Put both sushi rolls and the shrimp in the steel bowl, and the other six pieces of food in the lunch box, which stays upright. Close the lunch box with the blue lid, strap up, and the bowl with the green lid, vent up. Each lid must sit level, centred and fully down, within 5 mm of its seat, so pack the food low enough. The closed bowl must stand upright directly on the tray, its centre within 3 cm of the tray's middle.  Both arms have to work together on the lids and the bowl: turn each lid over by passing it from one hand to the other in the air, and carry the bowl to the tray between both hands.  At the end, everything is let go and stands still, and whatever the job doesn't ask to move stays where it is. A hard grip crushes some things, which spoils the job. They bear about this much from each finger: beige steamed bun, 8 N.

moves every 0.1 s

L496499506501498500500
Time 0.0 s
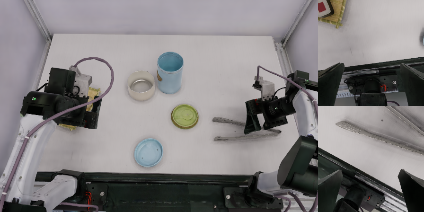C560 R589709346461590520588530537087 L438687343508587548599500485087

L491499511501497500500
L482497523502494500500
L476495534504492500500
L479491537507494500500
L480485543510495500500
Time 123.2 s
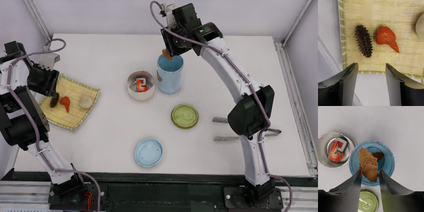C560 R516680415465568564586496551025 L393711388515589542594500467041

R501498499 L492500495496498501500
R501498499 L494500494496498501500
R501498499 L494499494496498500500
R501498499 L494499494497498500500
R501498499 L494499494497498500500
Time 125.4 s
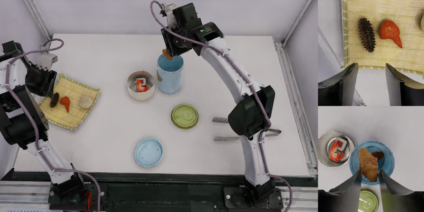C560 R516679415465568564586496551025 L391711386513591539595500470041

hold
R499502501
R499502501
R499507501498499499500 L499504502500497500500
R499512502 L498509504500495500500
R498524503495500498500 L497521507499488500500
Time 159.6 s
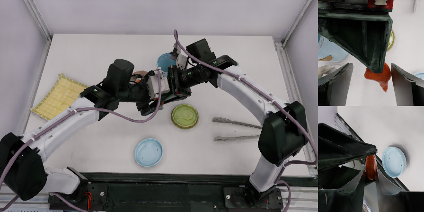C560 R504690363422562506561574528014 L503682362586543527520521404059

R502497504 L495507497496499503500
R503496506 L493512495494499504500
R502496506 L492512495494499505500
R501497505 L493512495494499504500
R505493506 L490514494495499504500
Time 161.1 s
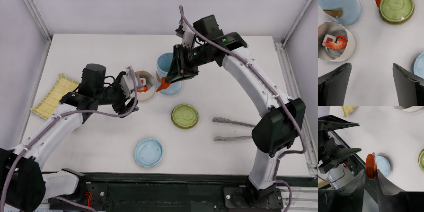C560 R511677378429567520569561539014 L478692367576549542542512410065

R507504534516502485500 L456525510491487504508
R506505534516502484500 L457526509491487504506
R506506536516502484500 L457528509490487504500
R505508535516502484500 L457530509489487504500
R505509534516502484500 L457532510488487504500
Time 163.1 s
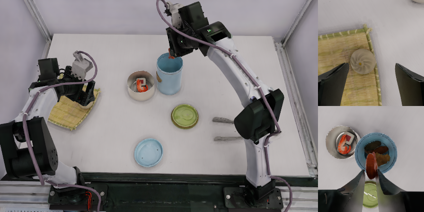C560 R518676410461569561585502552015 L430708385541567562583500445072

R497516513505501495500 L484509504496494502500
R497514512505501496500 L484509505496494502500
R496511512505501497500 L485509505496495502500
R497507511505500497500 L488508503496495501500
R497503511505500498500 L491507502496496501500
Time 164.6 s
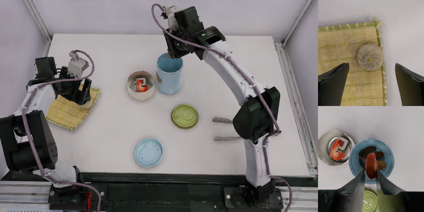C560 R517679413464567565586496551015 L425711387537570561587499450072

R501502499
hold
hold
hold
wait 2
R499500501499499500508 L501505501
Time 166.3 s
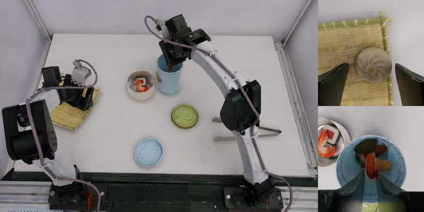C560 R515699415471580553585497552015 L424724388536570561587499450072

R501507498496500498500 L502514497
R502505497497500498500 L502512497
R501503498 L502510497
R500504499498500499500 L502510496
R500506499497500499500 L503510495
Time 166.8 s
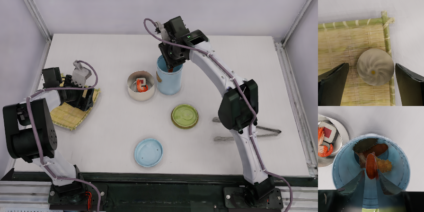C560 R516703415472582550585497552015 L424725389536570562587499450072

R500508499497500499500 L503511495
R501506499497500499500 L503511494
R501502498 L503510494
R501499498 L503509494
R500497498 L503509495
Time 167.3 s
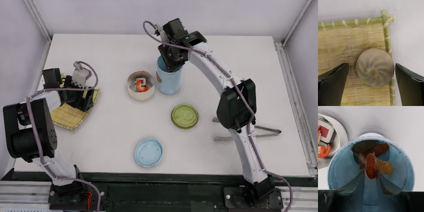C560 R515706415473583549585497552015 L424727388536570562587499451072

R501498498 L503508495
R500498498 L502504498
R501498498499500500514 L502501500501501500495
R501498498499500500508 L501499501501501500495
R500497499499500500505 L501499501501500500495
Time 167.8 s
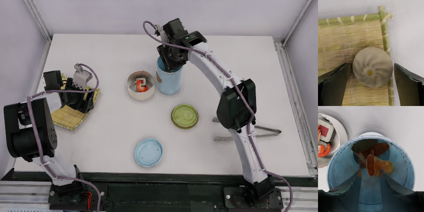C560 R516706415474583548585497552025 L424728387537570562587499450067

R499497499 L501499500500500500495
R499498499 L501500499500500500495
R500502498 L501500499500500500495
R501503498 L501500499500500500495
R500503499
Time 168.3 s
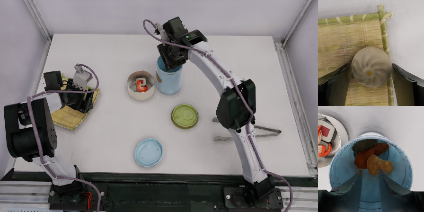C560 R516705415473583549585497552023 L424729387537570562587498450059

R500503499
R500503499
R500503499
R500503499
R500502499 L499498501500500500495
R500502499 L499498501500500500495
R500502499 L500498501500500500495
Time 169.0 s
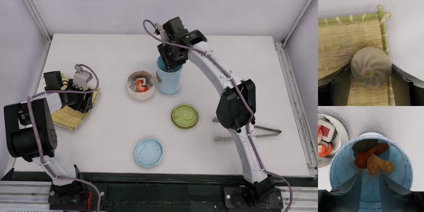C560 R516705415473583548585497552023 L424729387537570562587498450054

R500502499
R500502499
L499499501
L499499501500500501495
L499499501500500501495
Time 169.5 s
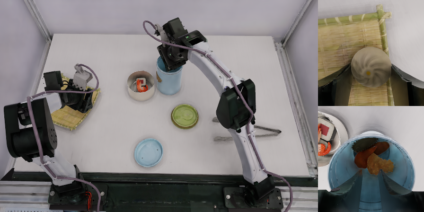C560 R516706414474584548585497552023 L425728387537570562587498450051

L499499501500500501495
L498499501
L498499501
L498499501
L498499501
L498499501
L499499501
hold
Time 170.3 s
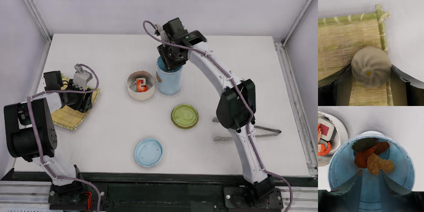C560 R516706414474584548585497552023 L424728387537570561587498450050

hold
L499499501
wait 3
R500492501502500501500 L500496500
R500486501504500502500 L500492500
R500469500507500504500 L502481501
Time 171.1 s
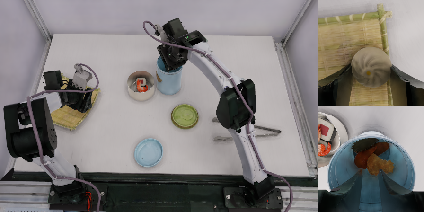C560 R516706415474584548585497552023 L424728387536571561587498451050

R500452500511500506500 L505469502
R504435495514501509500 L515456504
R508425490516502512500 L525449505
R513434483513503514512 L535455504
R515447479510504515512 L538464502497500497500
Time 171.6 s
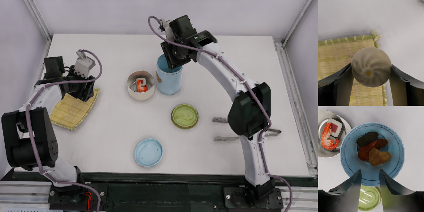C560 R518693409468577555585499552030 L431711392537568564585503447050

R518462478506506515509 L536473501495498497500
R523474475502507514514 L534477500495497497500
R524478473499508515513 L534475502496497497500
R525478469498508515509 L533473504497497498500
R516477478500506513500 L523479503497496498500
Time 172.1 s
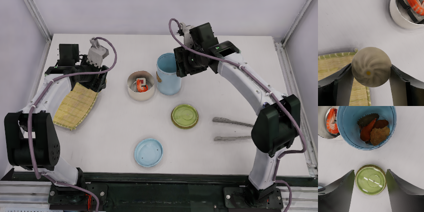C560 R529690397463575555589511544047 L445700394539568562584502445050

R516476477500506513513 L523480503497496498500
R516479475499506513513 L524482503496496498500
R523484467496506514509 L531480504496497498500
R519484474497505511500 L526486505497497498500
R518481474498505512512 L525490505496497499500
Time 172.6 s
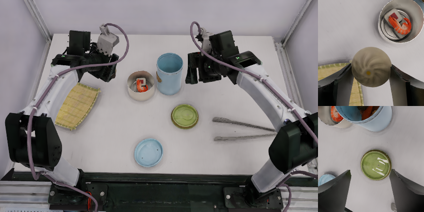C560 R537687386459573555590523537061 L455688397540566564584502445050

R518484471497505512512 L524493505494496499500
R523490463494506513509 L530489508494497499500
R519489472496505510500 L526491506496498499500
R518487470496505511500 L527495506496497499500
R518490467494504511500 L527499506495497499500
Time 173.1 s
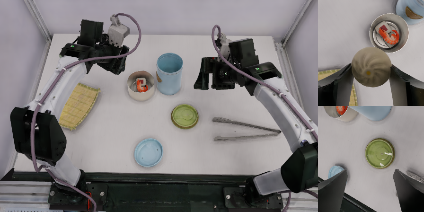C560 R545685376454570555589535530071 L465681399540567563584502445050

R523495459491505512500 L534499509495497499500
R519494467493504510500 L529501508496498499500
R517492466493504510500 L530505508496497499500
R517494463492503511500 L531508509496497499500
R522497458490504512500 L539509513497497499500
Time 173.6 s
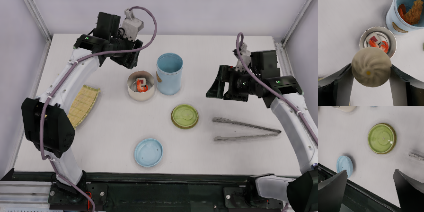C560 R554684365451568554586546521071 L477678403541567562583501444050

R517497464492503510500 L533510510497497499500
R515495463492502510500 L533511510497497500500
R515496461492501511500 L533510511498496500500
R520498455490502512500 L540508515499497499500
R515499463492501509500 L533510511498498499500
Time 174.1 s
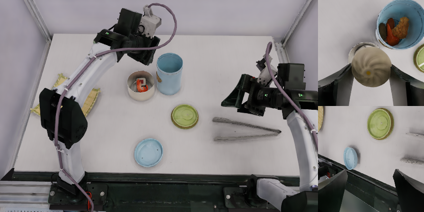C560 R565683353449567554582557508071 L491679407542567562582501443050

R510497462493499510500 L534513510498498499500
R508498463493497510500 L532513511497497499500
R510499462492498511500 L536511512498497499500
R508498467493499509500 L533511510498497499500
R500497471495496508500 L528515506497498500500
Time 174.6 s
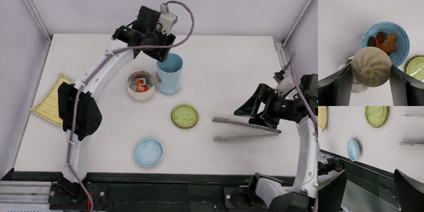C560 R572684343446566552578563499071 L504680410543566561582501442050

R496496476497495507500 L521516505497497500500
R496495480498496507500 L517515507498497500500
R497494483499497506500 L515516506498497500500
R496494486499497506500 L514515504498497500500
R495494487499497505500 L514514504498498500500
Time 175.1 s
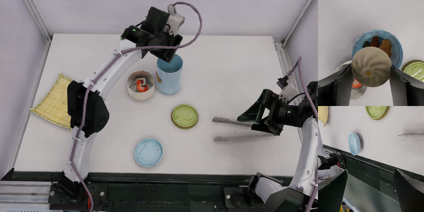C560 R573684339444566550575566499071 L509682412542567561582501442050

R494493490499497505500 L511511503
R494493492500498505500 L509513503
R494493494500498505500 L508515503498497499500
R494493495500498504500 L509517503498497499500
R494493495500498504500 L509518503498498499500
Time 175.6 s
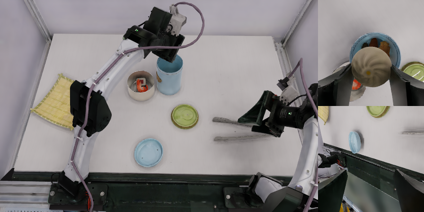C560 R573684337443566549575566499071 L510683412542567561582500443050

R494493496500498504500 L508517503
R495494497500499504500 L507516504
R497494498 L507515504
R499495500 L507515504
R500497501 L507515504
